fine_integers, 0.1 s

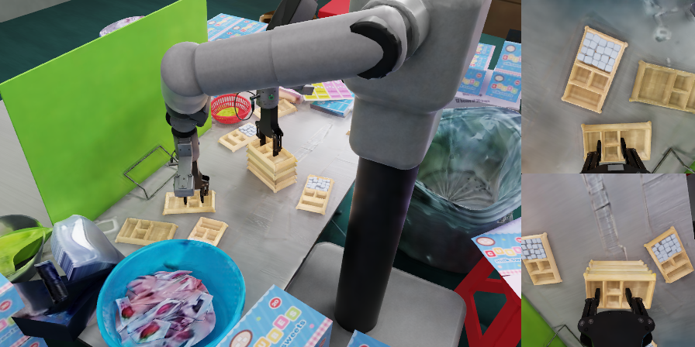R 324 -61 94, 0 -1 -100, -91 41 0, 48. L 434 147 19, 0 0 -100, 83 55 0, 35. Camera -169 837 849, 39 -67 -64, -87 -50 -1
32403,-6124,9412,16995,-26382,78,4842,43389,14674,1864,-14878,-27655,0,3490

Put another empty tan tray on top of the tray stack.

32268,-6065,10785,16979,-26422,20,4852,43297,14656,3120,-14868,-27660,2,2322
